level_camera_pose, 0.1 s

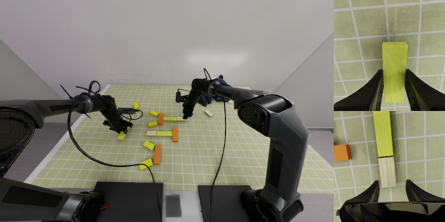R 119 460 399, -18 98 0, 10 2 100, 45. L -244 463 277, 0 100 1, 100 0 -10, 28. Camera 504, 1 73 68, 100 -1 0
R530615350482598500510502600045 L439616319500600501600500490028

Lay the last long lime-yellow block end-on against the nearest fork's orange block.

R537614351484599502523502597046 L448614315500600500596500473000
